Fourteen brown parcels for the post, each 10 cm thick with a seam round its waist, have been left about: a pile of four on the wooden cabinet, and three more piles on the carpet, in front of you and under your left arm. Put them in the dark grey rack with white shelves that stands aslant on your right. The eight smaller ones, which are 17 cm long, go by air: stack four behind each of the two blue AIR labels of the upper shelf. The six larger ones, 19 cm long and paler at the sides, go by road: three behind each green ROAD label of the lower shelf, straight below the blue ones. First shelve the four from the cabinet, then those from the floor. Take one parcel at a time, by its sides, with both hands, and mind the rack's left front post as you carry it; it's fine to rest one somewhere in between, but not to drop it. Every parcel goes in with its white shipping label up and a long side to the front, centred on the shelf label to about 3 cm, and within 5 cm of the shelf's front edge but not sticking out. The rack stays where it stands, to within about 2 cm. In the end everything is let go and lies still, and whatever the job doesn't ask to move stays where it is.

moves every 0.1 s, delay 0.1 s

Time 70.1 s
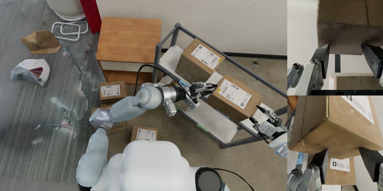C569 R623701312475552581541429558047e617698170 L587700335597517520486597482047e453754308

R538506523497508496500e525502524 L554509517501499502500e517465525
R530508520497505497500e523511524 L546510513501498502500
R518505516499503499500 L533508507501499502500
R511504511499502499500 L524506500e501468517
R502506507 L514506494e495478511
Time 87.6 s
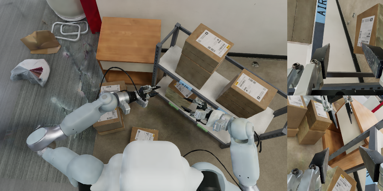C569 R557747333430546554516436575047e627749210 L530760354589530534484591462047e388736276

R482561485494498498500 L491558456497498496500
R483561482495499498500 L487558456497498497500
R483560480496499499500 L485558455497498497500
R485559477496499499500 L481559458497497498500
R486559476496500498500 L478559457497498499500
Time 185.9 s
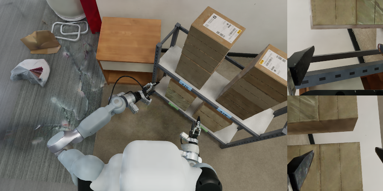C569 R588787323526507596503400507091e585744169 L531788374580533551477594475091e403756275

hold
hold
hold
hold
hold
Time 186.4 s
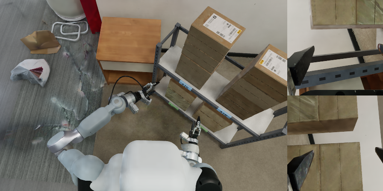C569 R588787323526507596503400507091e585744169 L531788374580533551477594475091e403756275

done
